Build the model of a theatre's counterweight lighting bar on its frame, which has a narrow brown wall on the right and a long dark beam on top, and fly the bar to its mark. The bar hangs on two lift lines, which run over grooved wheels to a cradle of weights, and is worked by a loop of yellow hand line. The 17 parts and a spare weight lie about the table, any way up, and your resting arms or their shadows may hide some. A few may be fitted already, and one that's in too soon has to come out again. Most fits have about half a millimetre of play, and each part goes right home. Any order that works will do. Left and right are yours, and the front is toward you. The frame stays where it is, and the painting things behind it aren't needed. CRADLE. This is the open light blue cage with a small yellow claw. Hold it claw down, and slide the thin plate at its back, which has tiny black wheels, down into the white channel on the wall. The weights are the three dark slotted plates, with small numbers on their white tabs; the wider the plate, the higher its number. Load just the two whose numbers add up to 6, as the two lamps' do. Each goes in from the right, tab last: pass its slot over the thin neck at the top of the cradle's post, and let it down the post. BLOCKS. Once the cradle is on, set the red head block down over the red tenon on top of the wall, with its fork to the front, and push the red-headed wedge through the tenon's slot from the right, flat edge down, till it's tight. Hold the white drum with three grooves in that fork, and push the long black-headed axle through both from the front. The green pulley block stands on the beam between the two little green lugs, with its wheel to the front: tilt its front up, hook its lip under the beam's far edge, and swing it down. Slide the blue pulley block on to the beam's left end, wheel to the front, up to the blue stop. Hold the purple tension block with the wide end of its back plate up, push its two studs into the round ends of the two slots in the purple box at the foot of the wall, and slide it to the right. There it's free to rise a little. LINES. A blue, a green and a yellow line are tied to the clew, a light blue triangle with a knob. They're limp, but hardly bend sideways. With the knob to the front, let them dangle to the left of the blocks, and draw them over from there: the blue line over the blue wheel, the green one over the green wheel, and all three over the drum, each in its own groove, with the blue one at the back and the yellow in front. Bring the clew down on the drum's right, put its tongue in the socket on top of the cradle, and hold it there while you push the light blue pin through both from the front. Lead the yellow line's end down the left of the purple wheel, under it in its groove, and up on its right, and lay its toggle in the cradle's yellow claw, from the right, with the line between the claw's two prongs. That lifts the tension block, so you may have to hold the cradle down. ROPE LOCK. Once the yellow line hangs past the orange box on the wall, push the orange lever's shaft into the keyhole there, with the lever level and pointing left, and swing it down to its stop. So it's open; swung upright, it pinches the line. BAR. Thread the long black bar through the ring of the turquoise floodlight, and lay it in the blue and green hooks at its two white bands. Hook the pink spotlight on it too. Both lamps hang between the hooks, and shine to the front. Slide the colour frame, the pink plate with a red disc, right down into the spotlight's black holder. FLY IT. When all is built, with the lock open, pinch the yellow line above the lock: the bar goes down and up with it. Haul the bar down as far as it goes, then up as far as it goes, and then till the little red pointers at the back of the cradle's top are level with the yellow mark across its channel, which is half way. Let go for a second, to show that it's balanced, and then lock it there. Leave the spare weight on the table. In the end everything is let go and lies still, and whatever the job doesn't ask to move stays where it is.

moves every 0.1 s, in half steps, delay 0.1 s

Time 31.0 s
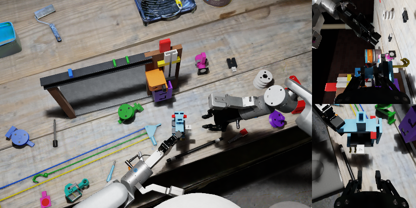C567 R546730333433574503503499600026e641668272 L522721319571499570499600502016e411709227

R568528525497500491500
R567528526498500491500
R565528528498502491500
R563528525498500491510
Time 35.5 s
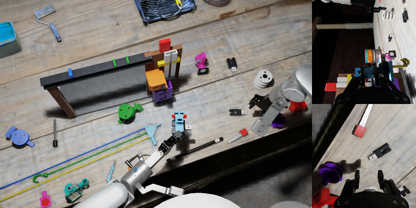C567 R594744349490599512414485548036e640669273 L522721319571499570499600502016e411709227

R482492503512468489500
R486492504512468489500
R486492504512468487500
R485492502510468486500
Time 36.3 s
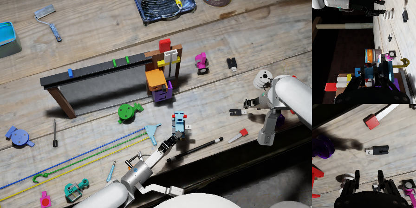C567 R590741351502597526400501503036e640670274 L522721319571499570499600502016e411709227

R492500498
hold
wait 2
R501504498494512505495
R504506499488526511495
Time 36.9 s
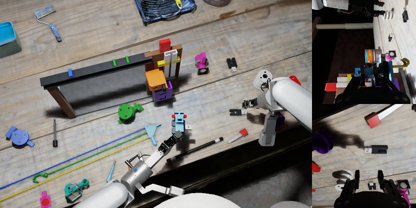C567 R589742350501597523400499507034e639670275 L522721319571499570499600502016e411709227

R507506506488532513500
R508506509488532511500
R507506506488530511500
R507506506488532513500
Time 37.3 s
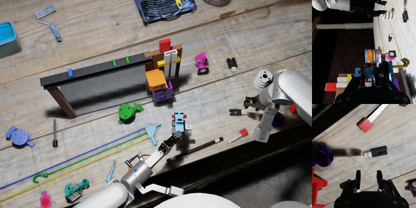C567 R590743350497599515404493527032e638672276 L522721319571499570499600502016e411709227

R508506507488532513500
R508506507488532513500
R507506506488532513500
R507506506488530511500
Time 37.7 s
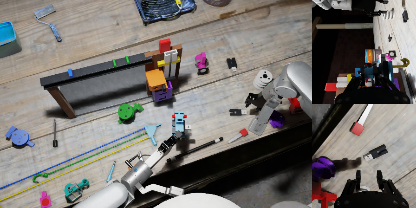C567 R591745351490599507414487550032e638673278 L522721319571499570499600502016e411709227

R507506504488530511500
R507506504488532513500e498490506
R509508505488532513500e498490506
R512502510488532511500
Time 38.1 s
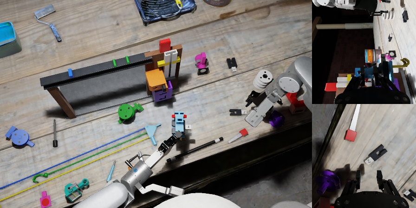C567 R592747351481598501429486569032e637673279 L522721319571499570499600502016e411709227

R510504507488532511500
R507508504488532513500
R508510502488532513500
R510510503486532511500
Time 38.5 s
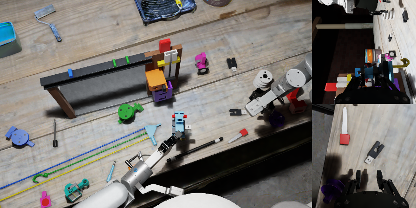C567 R593748352472596498448487584032e637673279 L522721319571499570499600502016e411709227

R507510504486530512500
R507510504488530513500
R510510503488532511500e502492501
R510508503486532512500
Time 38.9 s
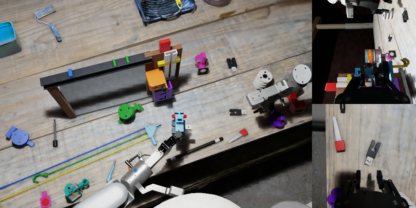C567 R593750352462593496470492595032e637674279 L522721319571499570499600502016e411709227

R513504506486532511500
R511506505488532511500
R508510502488532513500
R514510502486532511500
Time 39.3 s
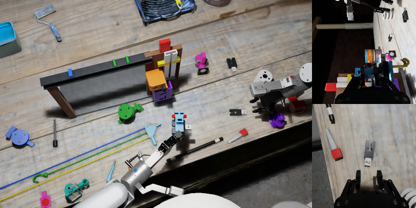C567 R594751354453588498493499600032e637673279 L522721319571499570499600502016e411709227

R512508502492518506500
R506504500
hold
hold
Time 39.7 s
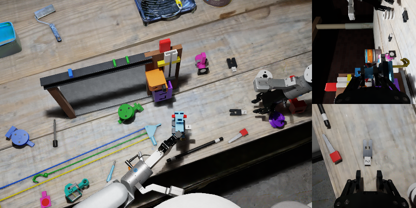C567 R595751354450587498500502600032e637673279 L522721319571499570499600502016e411709227

hold
R501482496506488493504
R498464493512476489505
R493462496516472488500
R492474498516470488500
R493482496514470488500
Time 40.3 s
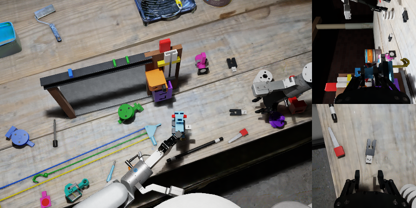C567 R595746352459591498481494598036e638671277 L522721319571499570499600502016e411709227

R493484496514470488500
R493486496516468488500
R495488496516468488500
R494490498514470488500
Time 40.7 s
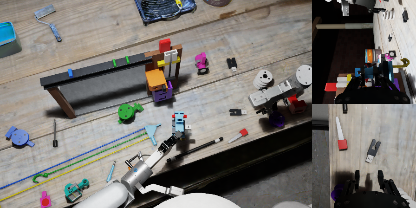C567 R594744351469595500456486589036e638670277 L522721319571499570499600502016e411709227

R492492500514470488500
R492494498514468488500
R492494498514468489500
R494494498514470489500
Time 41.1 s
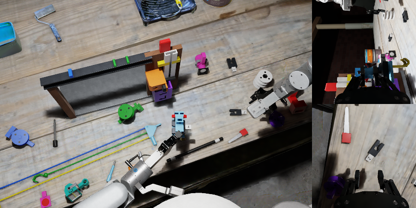C567 R593744351477597503438483576036e639670276 L522721319571499570499600502016e411709227

R494496498514470488500
R492496498514470488500
R492496498512470487500
R492496498512468487500
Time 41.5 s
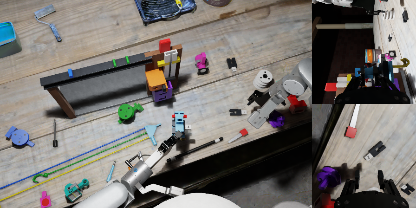C567 R592744351485599508421483559036e639669276 L522721319571499570499600502016e411709227

R492496498512468487500
R492496498512470487500
R492494498512470487500
R492494498512468487500
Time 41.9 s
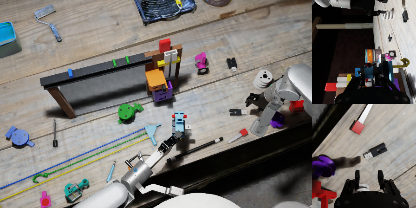C567 R591743351492599514408487537036e639669275 L522721319571499570499600502016e411709227

R492494498512468487500
R492494498511470484500
R494494498511470484500
R492492498511470484500
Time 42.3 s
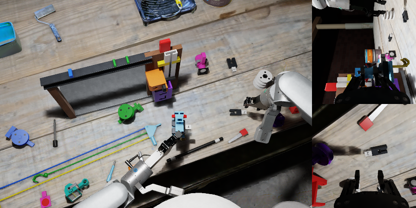C567 R590742351499598522401496515036e640668275 L522721319571499570499600502016e411709227

R493492496511470484500
R494496498507482492500
hold
hold
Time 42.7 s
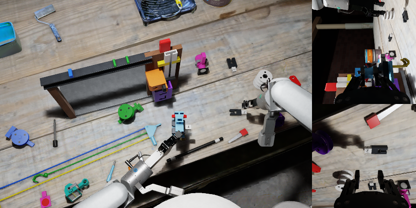C567 R589741350502596527400502502036e640668274 L522721319571499570499600502016e411709227

hold
R502502499494512505495
R506506500490526512495
R508506507490532514500
R508506509488532513500
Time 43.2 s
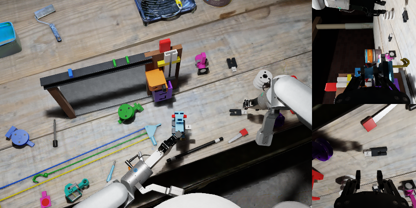C567 R590743350499598519402495519032e639669275 L522721319571499570499600502016e411709227

R504506507488530513500
R504506507488530513500
R506506508488532513500
R506504508490532512500
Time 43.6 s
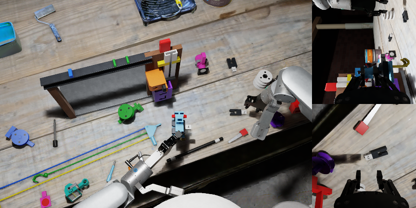C567 R591744350493599511409489539032e638670277 L522721319571499570499600502016e411709227

R506504508490530512500
R507506506488530513500
R507508506488532513500
R507508506488532513500
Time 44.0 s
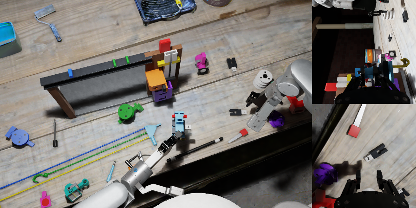C567 R592745351485599506421485560032e638671278 L522721319571499570499600502016e411709227

R507508504486530512500
R507508504486530512500
R507508506488532513500
R507508504488532513500
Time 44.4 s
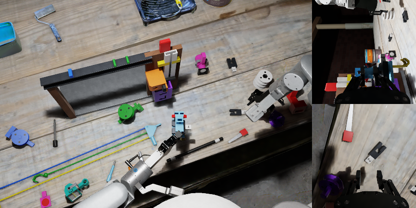C567 R593747351476597500438485577032e637672279 L522721319571499570499600502016e411709227

R507508504488532513500
R507508506488530513500
R505510506488530513500
R505510506488532513500e499492504
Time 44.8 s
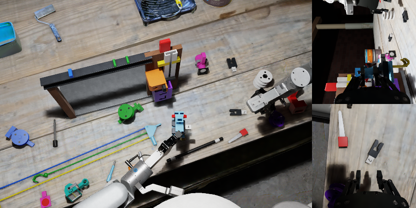C567 R594749352467594498459487590032e637672279 L522721319571499570499600502016e411709227

R507510504486532512500e499492504
R512502510488532511500
R510504509488530511500
R509508505488530511500
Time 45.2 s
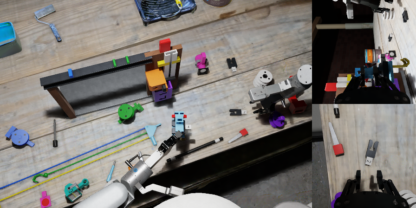C567 R595750353457590498481494598032e637671279 L522721319571499570499600502016e411709227

R508510502488532513500
R510510503488532513500
R512508502492518506500
R506504500
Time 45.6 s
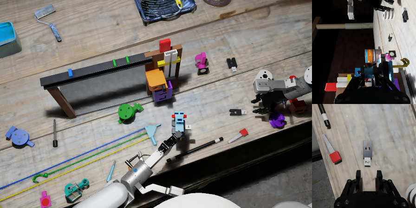C567 R596752354450587500501500600032e638671278 L522721319571499570499600502016e411709227

hold
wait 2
R497482495506488495504
R494464492512476489500
R491462495514470488500
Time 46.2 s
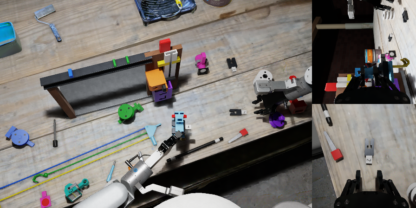C567 R596748352455589498489496599035e638671278 L522721319571499570499600502016e411709227

R491474495516470488500
R489482495516470488500
R491484495516468488500
R491488495514468489500
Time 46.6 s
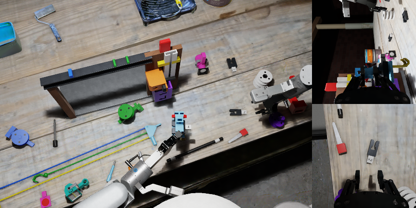C567 R594746351463593499469489594035e639669276 L522721319571499570499600502016e411709227

R493490494514470489500
R493492496514470488500
R492492498514468488500
R490492497514468489500
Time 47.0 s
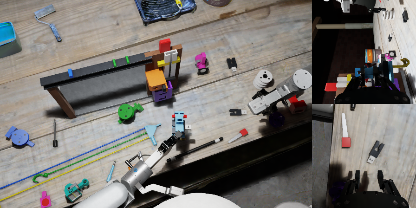C567 R593745350472596500447484583035e639669276 L522721319571499570499600502016e411709227

R490494497514468489500
R492496498516470488500
R492494500516470488500
R492494498512468489500
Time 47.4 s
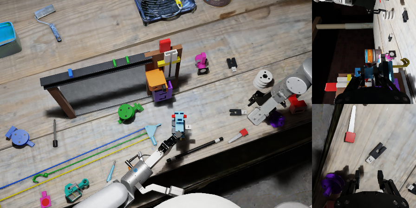C567 R592744349480598505428482567035e639668276 L522721319571499570499600502016e411709227

R492496498512468489500
R492496500514468488500
R490494499514470488500
R492494500512470487500
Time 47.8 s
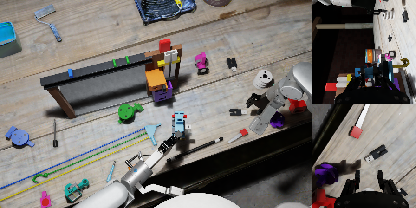C567 R591744349488599510413485547035e639668275 L522721319571499570499600502016e411709227

R492494500512468487500
R492494500512468487500
R492494500512470487500
R494492500513470485500
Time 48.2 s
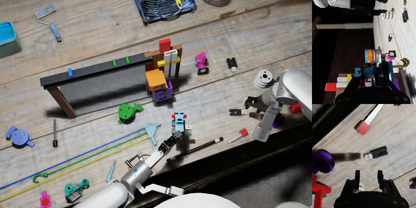C567 R590743350496598517404491525035e640668275 L522721319571499570499600502016e411709227

R494492500513470485500
R491490502513470485500
R492490500513470485500
R494492498507482492500
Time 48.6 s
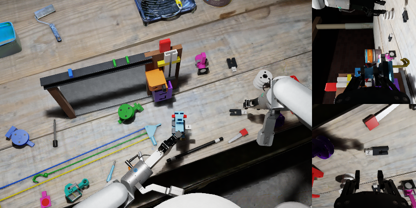C567 R589741350502596527400502503035e640667274 L522721319571499570499600502016e411709227

R497498497
hold
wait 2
R501502502496514507496
R503506503490526512500
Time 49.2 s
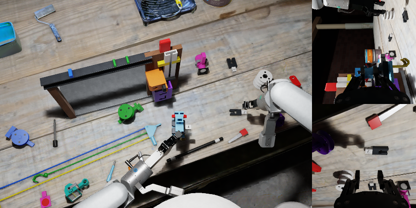C567 R589741349502597526400500504034e640667274 L522721319571499570499600502016e411709227

R508506507488532513500
R508506507488532513500
R510506507488530511500
R508506507488530513500
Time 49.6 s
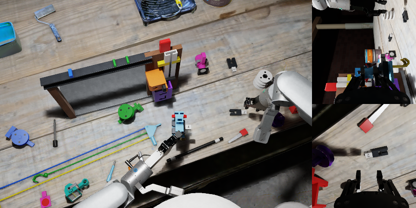C567 R591743350498599516404493527032e639668276 L522721319571499570499600502016e411709227

R506506508488532513500
R508506509488532511500
R507506506490532514500
R508506507490532514500
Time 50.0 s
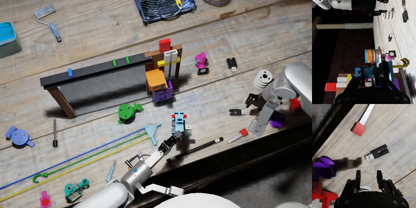C567 R591745350490599508414488550032e638669278 L522721319571499570499600502016e411709227

R509508505488532513500
R509508505486532512500
R509508505486530512500
R507508504488530511500
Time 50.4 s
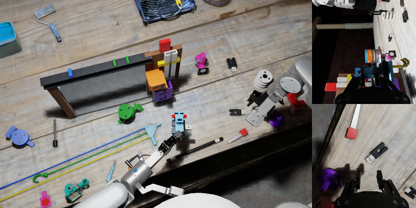C567 R593746351482598502429486569032e638670279 L522721319571499570499600502016e411709227

R508510502488532511500
R508510502488532513500
R509510505488532513500
R509510505488532513500
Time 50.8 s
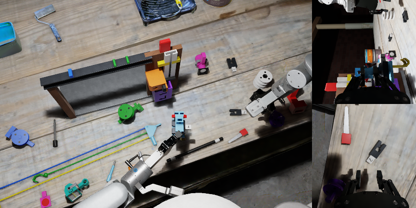C567 R594748351473596498449487585032e637671279 L522721319571499570499600502016e411709227

R507510504488532513500
R507510504486532512500
R508510502486532511500
R510512503486530511500
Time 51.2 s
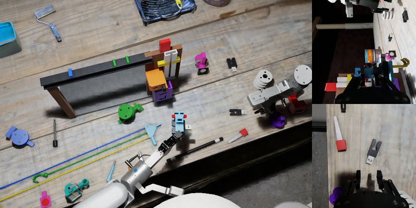C567 R594749352463593496471492595032e637671279 L522721319571499570499600502016e411709227

R510510503488530513500
R509510505488532513500e502492499
R511512503488532511500e502492499
R514506508488532511500
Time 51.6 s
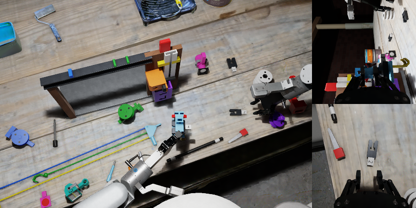C567 R595751352453588497493500600032e637671279 L522721319571499570499600502016e411709227

R511502505494520507500
R508504500498506499500
hold
hold
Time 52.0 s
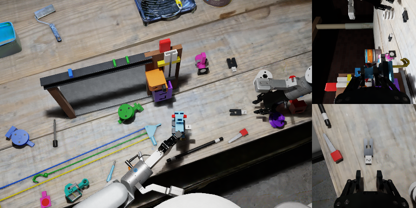C567 R596751353451587499502503600032e637671279 L522721319571499570499600502016e411709227

hold
R490522499
R481538501
R480540498
R485532500
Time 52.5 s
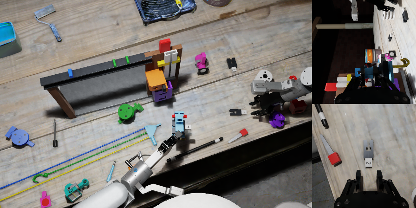C567 R593757353451587498501503600032e636672280 L522721319571499570499600502016e411709227

R487526500
R487522500
R491518502
R494514500
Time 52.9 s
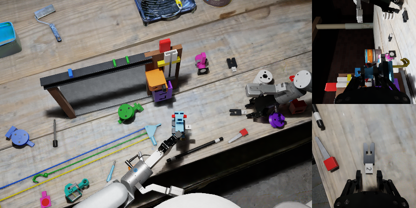C567 R591761353451587498501503600032e635674282 L522721319571499570499600502016e411709227

R494512500
R492514500
R492514500
R494512500
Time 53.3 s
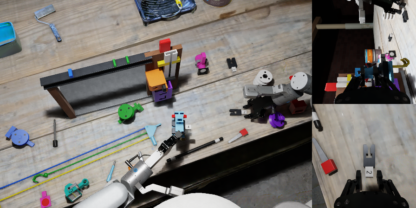C567 R590764353451587498501503600032e635674282 L522721319571499570499600502016e411709227

R498506501502500501468
R499502502502500501468
R500500500500500500481
R500500500500500500485
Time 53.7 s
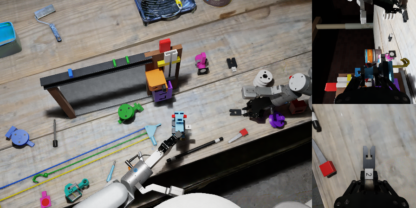C567 R589764353451587499501502600015e635674282 L522721319571499570499600502016e411709227

R500500500500500500485
R500500500500500500485
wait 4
R498476499
R496450499
R476434491
R456432479
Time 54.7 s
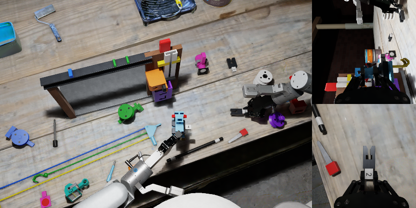C567 R588757351451587498502503600015e636672280 L522721319571499570499600502016e411709227

R439434465
R434434463
R429434460
R429434460
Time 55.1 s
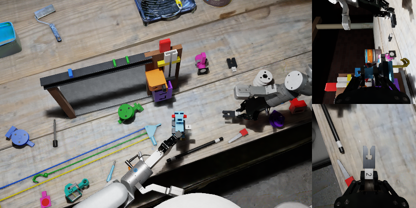C567 R575745343451587498502503600015e639668275 L522721319571499570499600502016e411709227

R429434460
R429436460503500503490
R426438461
R426440461
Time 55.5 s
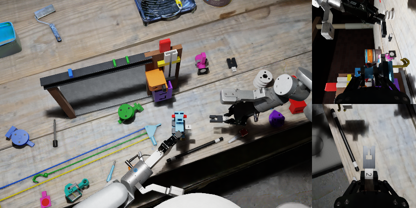C567 R560733334450587498503503600015e640666273 L522721319571499570499600502016e411709227

R435452468
R448468478
R463478485
R470480489
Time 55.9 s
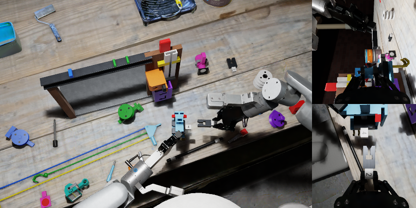C567 R550726328450587499502503600015e640667275 L522721319571499570499600502016e411709227

R479486494
R480490496
R480492498
R479494500
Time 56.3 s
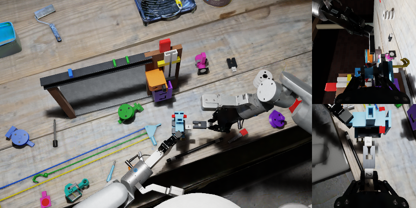C567 R546724327450587499502503600015e639667277 L522721319571499570499600502016e411709227

R483494501
R484494499
R484494499
R485494500
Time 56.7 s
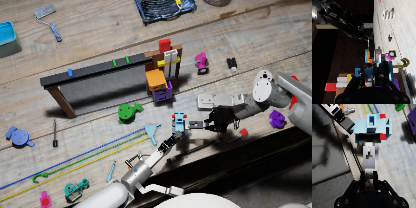C567 R543724327450587499502503600015e638668279 L522721319571499570499600502016e411709227

R491496502
R496496501
R496496501
R498496501
R498496501
hold
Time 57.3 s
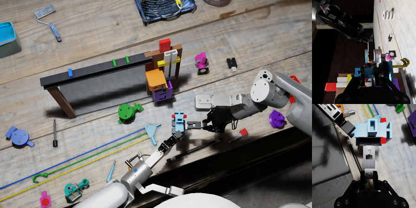C567 R542723327450587499502502600015e637668280 L522721319571499570499600502016e411709227

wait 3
R487500502
R476500503502498501490
R472498502
R476498503
